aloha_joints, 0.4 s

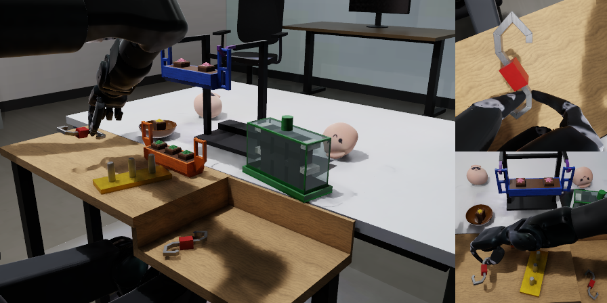R joints -90 -8 106 13 27 6 -4, 378 171 79, -23 23 -95, 37 92 13, 5, tips -4 100 166, -3 126 180, -15 93 120, -33 96 122, -55 97 119. L joints -52 72 -54 -18 94 1 -11, 530 294 282, 89 43 -16, 44 -90 1, 42, tips -1 106 160, -1 170 167, 8 104 106, 27 105 107, 46 109 110. Camera -155 -801 418, 67 66 -34, 70 -72 -1
[-0.902, 1.258, -0.948, -0.309, 1.639, 0.016, -0.198, 0.47, -0.001, 0.106, 0.160, -0.001, 0.170, 0.167, 0.008, 0.104, 0.106, 0.027, 0.105, 0.107, 0.046, 0.109, 0.110, -1.567, -0.134, 1.847, 0.234, 0.475, 0.096, -0.074, 0.05, -0.004, 0.100, 0.166, -0.003, 0.126, 0.180, -0.015, 0.093, 0.120, -0.033, 0.096, 0.122, -0.055, 0.097, 0.119]

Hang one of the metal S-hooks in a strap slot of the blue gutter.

[-0.902, 1.258, -0.948, -0.309, 1.639, 0.016, -0.198, 0.52, -0.001, 0.106, 0.160, -0.001, 0.170, 0.167, 0.008, 0.104, 0.106, 0.027, 0.105, 0.107, 0.046, 0.109, 0.110, -1.485, -0.246, 1.736, 0.161, 0.647, 0.100, -0.120, 0.00, -0.004, 0.100, 0.166, -0.003, 0.126, 0.180, -0.015, 0.093, 0.120, -0.033, 0.096, 0.122, -0.055, 0.097, 0.119]
